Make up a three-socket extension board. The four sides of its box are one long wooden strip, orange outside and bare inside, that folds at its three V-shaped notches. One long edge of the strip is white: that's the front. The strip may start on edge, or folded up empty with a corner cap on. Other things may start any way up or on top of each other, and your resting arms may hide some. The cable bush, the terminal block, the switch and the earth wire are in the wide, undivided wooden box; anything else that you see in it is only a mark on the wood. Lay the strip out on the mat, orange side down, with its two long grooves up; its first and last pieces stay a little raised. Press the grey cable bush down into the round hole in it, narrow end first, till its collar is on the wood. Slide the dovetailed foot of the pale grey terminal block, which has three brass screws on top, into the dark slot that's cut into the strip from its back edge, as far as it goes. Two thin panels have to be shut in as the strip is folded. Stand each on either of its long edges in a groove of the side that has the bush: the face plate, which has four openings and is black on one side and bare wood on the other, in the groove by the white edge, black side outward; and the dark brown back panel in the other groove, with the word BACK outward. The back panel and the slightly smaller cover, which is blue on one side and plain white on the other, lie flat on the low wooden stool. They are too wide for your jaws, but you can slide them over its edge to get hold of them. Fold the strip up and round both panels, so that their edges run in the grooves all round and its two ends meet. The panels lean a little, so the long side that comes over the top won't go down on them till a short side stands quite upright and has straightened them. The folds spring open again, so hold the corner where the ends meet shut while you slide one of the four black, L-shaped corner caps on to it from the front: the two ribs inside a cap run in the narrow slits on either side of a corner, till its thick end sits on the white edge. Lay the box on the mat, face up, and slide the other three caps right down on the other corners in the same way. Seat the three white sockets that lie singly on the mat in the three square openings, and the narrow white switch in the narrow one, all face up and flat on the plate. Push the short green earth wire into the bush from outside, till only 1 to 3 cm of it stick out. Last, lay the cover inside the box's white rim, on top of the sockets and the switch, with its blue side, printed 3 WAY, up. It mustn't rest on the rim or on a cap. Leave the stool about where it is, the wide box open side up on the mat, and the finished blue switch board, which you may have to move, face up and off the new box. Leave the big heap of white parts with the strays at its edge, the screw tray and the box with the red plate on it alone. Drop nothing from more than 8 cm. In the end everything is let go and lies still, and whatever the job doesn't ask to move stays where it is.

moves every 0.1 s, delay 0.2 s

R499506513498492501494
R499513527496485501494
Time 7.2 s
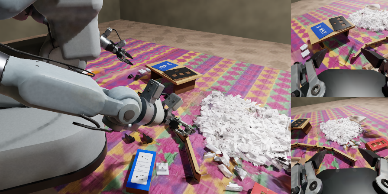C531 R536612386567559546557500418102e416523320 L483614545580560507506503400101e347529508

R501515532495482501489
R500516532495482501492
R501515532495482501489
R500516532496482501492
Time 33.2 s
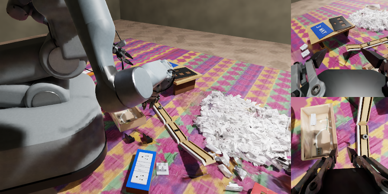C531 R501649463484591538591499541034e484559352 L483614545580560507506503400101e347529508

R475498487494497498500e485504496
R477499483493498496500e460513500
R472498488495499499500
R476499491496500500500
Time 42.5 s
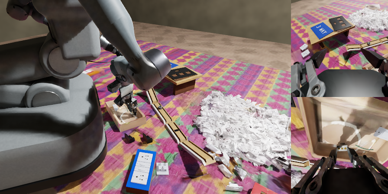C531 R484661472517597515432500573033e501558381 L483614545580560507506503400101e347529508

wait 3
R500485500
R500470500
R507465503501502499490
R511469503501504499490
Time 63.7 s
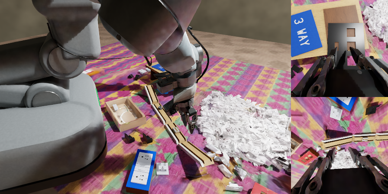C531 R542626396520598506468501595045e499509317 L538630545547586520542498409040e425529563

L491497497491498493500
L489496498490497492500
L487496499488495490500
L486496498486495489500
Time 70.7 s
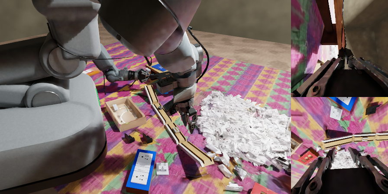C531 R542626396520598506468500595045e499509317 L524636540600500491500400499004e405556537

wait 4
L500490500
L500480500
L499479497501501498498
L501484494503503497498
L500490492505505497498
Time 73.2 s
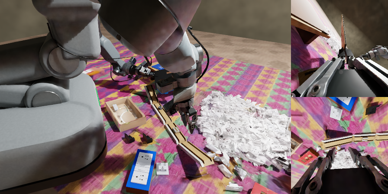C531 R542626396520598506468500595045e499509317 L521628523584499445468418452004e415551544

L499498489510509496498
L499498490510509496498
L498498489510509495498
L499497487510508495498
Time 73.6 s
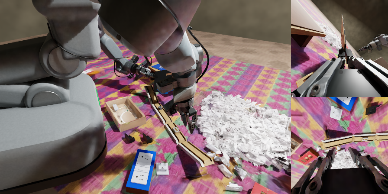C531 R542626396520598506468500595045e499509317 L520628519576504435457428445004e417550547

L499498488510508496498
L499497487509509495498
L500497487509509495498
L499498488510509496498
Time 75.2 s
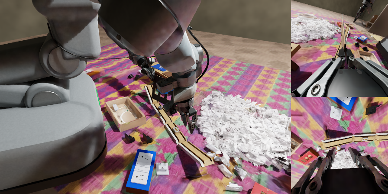C531 R542626396520598506468500595045e499509317 L517629502542536417417477448004e422536558

L498498482512512495498
L499496487506507497498
L499497490505505497498
L497502492508507497498
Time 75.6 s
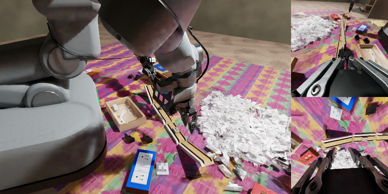C531 R542626396520598506468500595045e499509317 L517628496533548419409492459004e423532561

L499498492504505498498
L500498493503504498498
L498503495504504498498
L499503495502503499498
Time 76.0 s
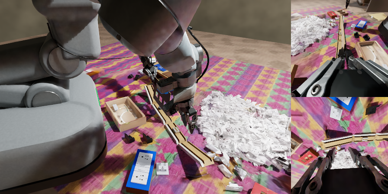C531 R542626396520598506468500595045e499509317 L516629495529554421407498464004e424531562

L500505497
L499507498
L499505499
L498502498
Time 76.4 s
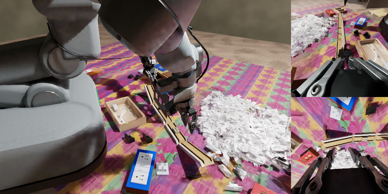C531 R542626396520598506468500595045e499509317 L516631494528555422406500466004e425532562

L498500498
L498500498
L498500498
L498500498
L499500498
hold
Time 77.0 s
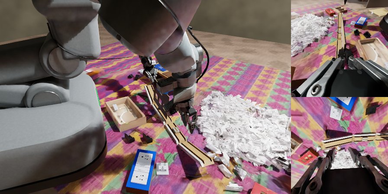C531 R542626396520598506468500595045e499509317 L516632494528556422406500466004e425532561

hold
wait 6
L499508502
L498514503500501500498
L497515504
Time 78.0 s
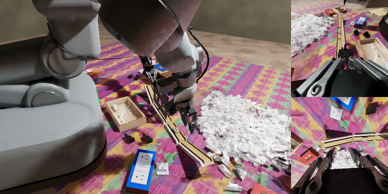C531 R542626396520598506468500595045e499509317 L516632493528555421406500467004e426533561

L499509504
L500505502
L500503501500498500498
L500503501
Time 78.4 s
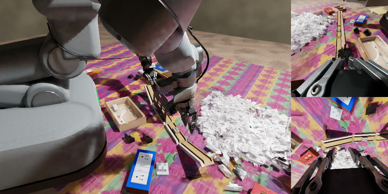C531 R542626396520598506468500595045e499509317 L515636494527555421405500468004e427535559

L500503501500498500498
L502502502
L501504502500500500498
L501506503499502500498
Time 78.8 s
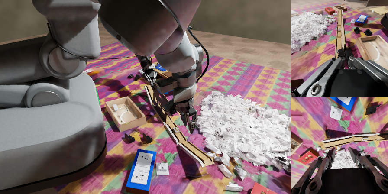C531 R542626396520598506468500595045e499509317 L515637494528555421406500466004e427535559

L501506503
L500506504499500500498
L499506505498499500498
L499506505
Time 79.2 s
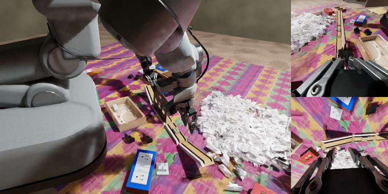C531 R542626396520598506468500595045e499509317 L516639494527554420405500468004e429537558

L500506504499500500498
L500506504498500499498
L500505504
L499504504
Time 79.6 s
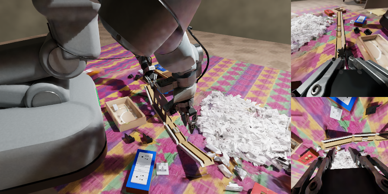C531 R542626396520598506468500595045e499509317 L515640495527551418405500469004e430538556

L500502503
L500502503
L500502503
L500502503
L500502502
L500502502
L500502502
L500502502
L499502502
L499502502
L500502502
L498502500501499497498
L496503499501499493498
L496503499501499496498
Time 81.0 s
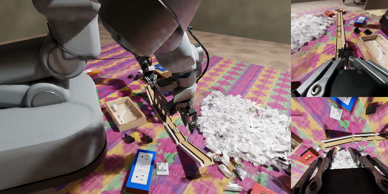C531 R542626396520598506468500595045e499509317 L515641495529550418405502468004e430539556

L498503500
L499503500
L499503500
L499503500
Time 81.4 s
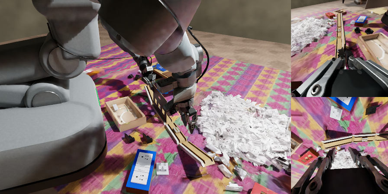C531 R542626396520598506468500595045e499509317 L515641494531548418406506468004e428539556

L499503501
L499503501
L499503500
L499503500
L499503501
L499503501
L499503500
L499503500
L500502500501500500517
L500501500501500500517
L499499498500500500513
L500498498
L500498497
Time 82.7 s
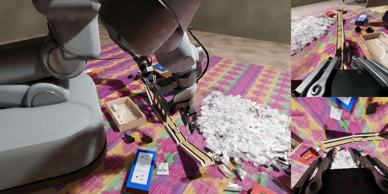C531 R542626396520598506468500595045e499509317 L515642495532550419406506467019e428539556

L500498497
L500498498
L500498498
hold
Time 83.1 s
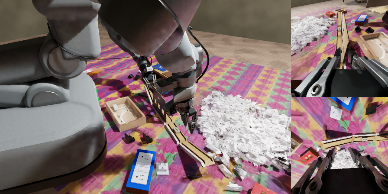C531 R542626396520598506468500595045e499509317 L515642495531550419406506467019e427539556

hold
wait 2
L499498504
L497496507
L496495509
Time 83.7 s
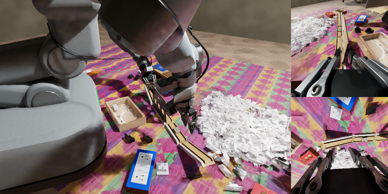C531 R542626396520598506468500595045e499509317 L514641495531549419406506467019e427538557

L497494508
L497491512
L496488516
L498491513e491499501
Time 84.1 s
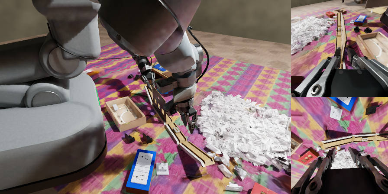C531 R542626396520598506468500595045e499509317 L512639498531549419406506467019e426537558

L500494506499499500500e492504498
L500496502497498500500
L499497502496497501500
L500497504496496501500
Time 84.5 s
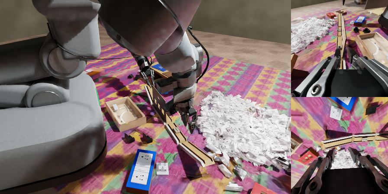C531 R542626396520598506468500595045e499509317 L512636502532548418406505466019e422536559

L499497504496495501500
L499497505495493501500
L499497504493492502500
L500496504492491502500e487509493
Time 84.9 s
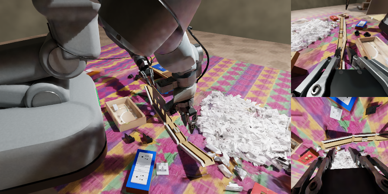C531 R542626396520598506468500595045e499509317 L512634504538543418409501459019e420537558

L500496504492491502500e485511491
L501496503490489502500
L501496503489488502500
L500496503489487503500
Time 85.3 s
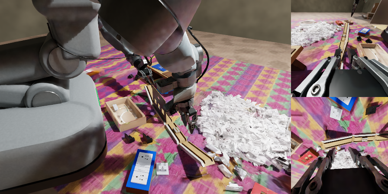C531 R542626396520598506468500595045e499509317 L512632505547535419415494448019e415539556

L500495503488486503500
L500495501488487503500e481510488
L500497500489488503500e482511487
L502495501490489502500
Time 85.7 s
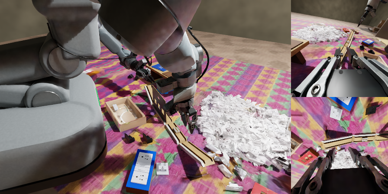C531 R542626396520598506468500595045e499509317 L513630507563523425428479434019e409542553

L501497502491490502500
L502497502491491502500
L501497500492491502500
L502497501492491502500e486508487
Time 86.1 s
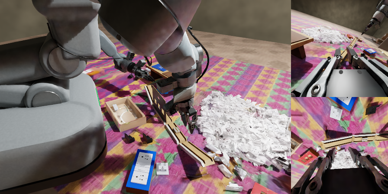C531 R542626396520598506468500595045e499509317 L513628508573515433440467427019e403545549

L502497501491491502500e485509485
L503496503491491501500
L502497504492491502500
L503498504492491502500
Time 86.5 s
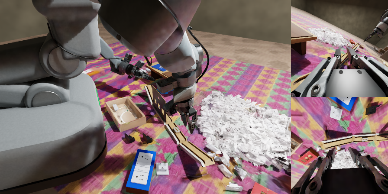C531 R542626396520598506468500595045e499509317 L514627508580510441450458425019e399548545

L503497502492491502500
L503497503492491502500
L503497503491491501500e489507485
L504498504491491501500e489508484
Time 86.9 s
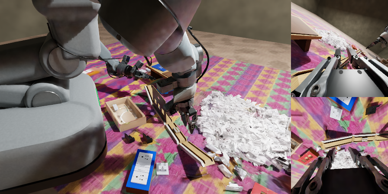C531 R542626396520598506468500595045e499509317 L516626511588506453463446424019e395549542

L504498505492491502500
L502499504496495501500
hold
hold
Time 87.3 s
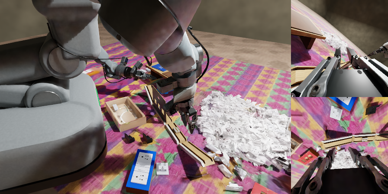C531 R542626396520598506468500595045e499509317 L517626512592504462472438426019e392551538

hold
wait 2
L502499503496496501507
L504499505493493502507
L504499503492492502509
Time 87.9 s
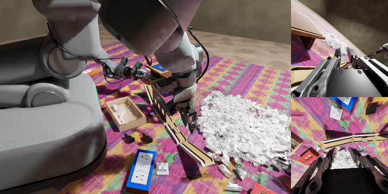C531 R542626396520598506468500595045e499509317 L518625513593503465474436427021e391552537

L505498504492492501506
L505498505492492501507
L505498506493491502505
L505498506493491502507
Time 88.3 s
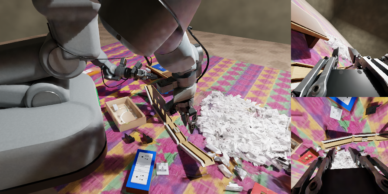C531 R542626396520598506468500595045e499509317 L519625516597502476484428433031e389553533

L505498505492492501505
L506499506492492502507
L506499507492492502505
L508497507491491501507
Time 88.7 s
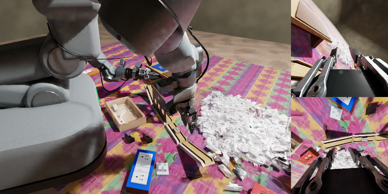C531 R542626396520598506468500595045e499509317 L521625519599503489496420440039e387554530

L508499509490489502505
L508500509490489502506
L508499509490490502500e496507482
L509500509490490502507e497508481
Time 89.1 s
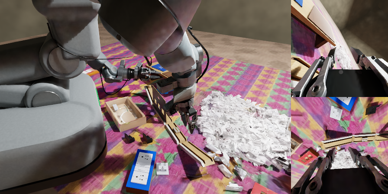C531 R542626396520598506468500595045e499509317 L524625523600505504507413451046e385556525

L508499510490489501505
L507500508491490501507
L507501508491490502505
L507502508492490502507
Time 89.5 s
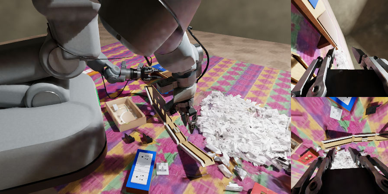C531 R542626396520598506468500595045e499509317 L527626527598509516515408464052e385559519

L507501507492491501505
L506503507492492501507
L506502508493492501505
L506503507494492501500
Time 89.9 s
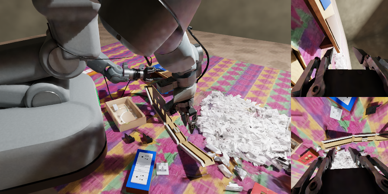C531 R542626396520598506468500595045e499509317 L529628530595515528522405479060e385561514

L506503505494493501500
L505504505494493501500
L505504506494493501500
L505506505494493501500
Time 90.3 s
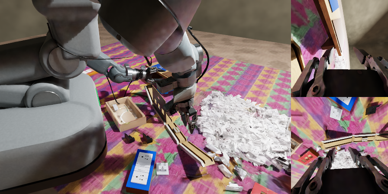C531 R542626396520598506468500595045e499509317 L531630532591521536526404491063e387563509

L505507505495493500500
L505512505493492501500
L505516507491490502500
L507513508492491502500
